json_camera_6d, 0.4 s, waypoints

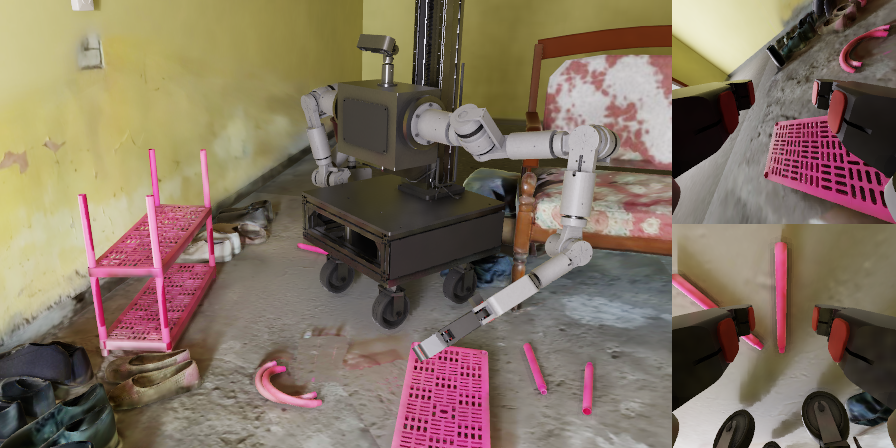R 71 22 2698, 2 94 34, 97 -10 22, 106. L 206 295 1381, -86 51 -11, 6 30 95, 106. Camera 1042, 0 -94 -34
{"right": {"position": [0.071, 0.022, 2.698], "rotation": [-0.237, -0.329, 0.914, 0.971, -0.096, 0.218], "gripper": 0.106}, "left": {"position": [0.206, 0.295, 1.381], "rotation": [-0.514, -0.808, 0.287, 0.057, 0.302, 0.952], "gripper": 0.106}}

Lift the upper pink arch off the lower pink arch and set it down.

{"right": {"position": [0.068, 0.024, 2.696], "rotation": [-0.237, -0.326, 0.915, 0.971, -0.090, 0.220], "gripper": 0.106}, "left": {"position": [0.086, 0.359, 1.545], "rotation": [-0.060, -0.615, 0.786, 0.558, 0.632, 0.537], "gripper": 0.106}}
